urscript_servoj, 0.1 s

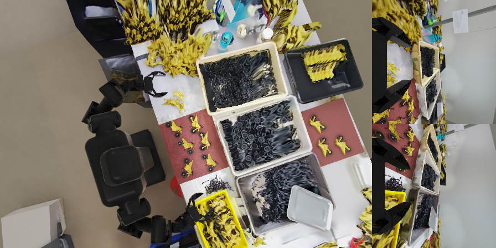R joints 22 -9 -48 -161 -27 63 37, 370 -335 195, 93 26 -26, 27 -96 0, 94. L joints 24 9 50 -161 29 60 -34, 370 344 196, 94 -22 -24, -23 -97 -2, 94. Camera 343 -13 1511, 3 8 -100, 94 -34 0
servoj([0.3915, -0.1596, -0.8349, -2.8016, -0.4745, 1.0993, 0.6537]) # right
rq_move(0) # right
servoj([0.4239, 0.1573, 0.8752, -2.8029, 0.5060, 1.0505, -0.5938]) # left
rq_move(0) # left

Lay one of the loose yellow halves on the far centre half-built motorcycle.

servoj([0.4086, 0.2295, 0.8774, -2.8121, 0.5029, 1.1200, -0.5892]) # left
rq_move(97) # left
